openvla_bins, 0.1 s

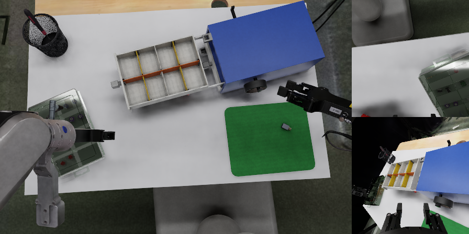R 236 -57 632, -77 -40 50, 63 -33 71, 39. L -181 40 689, 19 4 98, -98 -3 19, 60. Camera 816, 0 -17 -98

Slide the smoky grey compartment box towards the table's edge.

128 128 128 128 128 128 150 118 143 132 121 121 107 221
